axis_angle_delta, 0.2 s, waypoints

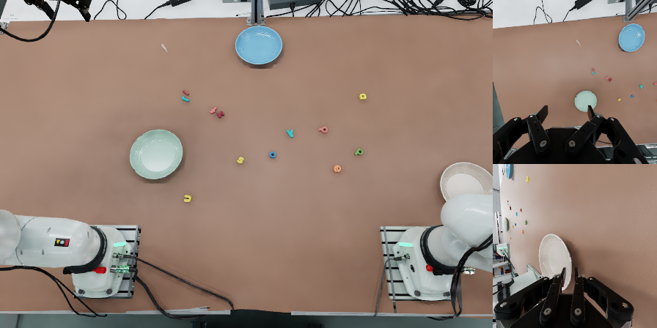R 213 -846 56, -4 64 -77, 8 -76 -64, 23. L 534 476 472, -2 1 -100, -10 -100 -1, 89. Camera -50 22 1040, 32 3 -95, 0 -100 -3

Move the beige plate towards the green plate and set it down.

right position: -0.7 0.0 0.5; rotation: 0.15 0.67 0.73 2.3; gripper: 2.2
